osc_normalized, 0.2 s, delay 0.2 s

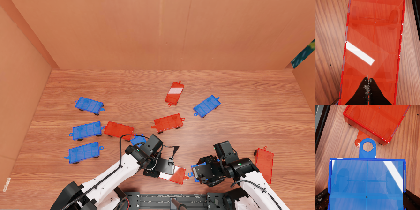R 120 -130 65, 1 47 -88, 96 25 14, 71. L 133 56 65, -9 -42 -90, -98 19 1, 0. Camera 17 54 890, 48 2 -88, 1 -100 -2

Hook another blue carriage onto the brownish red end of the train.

[-0.007, 0.011, -0.027, -0.017, 0.021, 0.030, -0.20, 0.006, 0.001, 0.001, -0.003, -0.001, 0.001, 1.00]
